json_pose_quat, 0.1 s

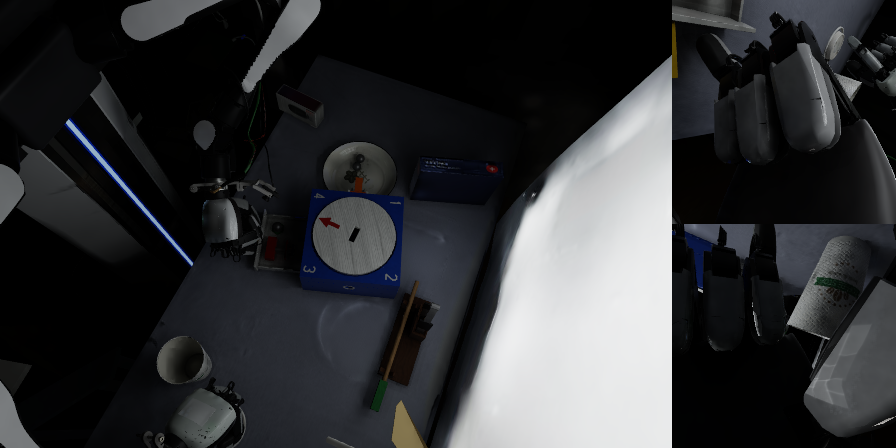R 366 -325 57, -35 4 -94, -14 -99 1, 89, tips 39 129 73, 44 12 81, 26 77 10, 41 75 -2, 54 74 -18. L 226 36 35, -7 7 -100, 33 -94 -8, 44, tips 38 -105 76, 39 -35 80, 23 -72 14, 36 -75 1, 53 -72 -12. Camera 560 -223 948, -18 37 -91, 90 44 0
{"right": {"position": [0.366, -0.325, 0.057], "rotation": [0.008, -0.982, 0.070, 0.178], "gripper": 0.089, "thumb": [0.039, 0.129, 0.073], "index": [0.044, 0.012, 0.081], "middle": [0.026, 0.077, 0.010], "ring": [0.041, 0.075, -0.002], "little": [0.054, 0.074, -0.018]}, "left": {"position": [0.226, 0.036, 0.035], "rotation": [0.038, -0.984, -0.170, 0.027], "gripper": 0.044, "thumb": [0.038, -0.105, 0.076], "index": [0.039, -0.035, 0.080], "middle": [0.023, -0.072, 0.014], "ring": [0.036, -0.075, 0.001], "little": [0.053, -0.072, -0.012]}}

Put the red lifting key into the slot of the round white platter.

{"right": {"gripper": 0.094}, "left": {"position": [0.239, 0.029, 0.060], "rotation": [0.092, -0.986, -0.133, 0.038], "gripper": 0.050, "thumb": [0.038, -0.104, 0.076], "index": [0.039, -0.036, 0.080]}}
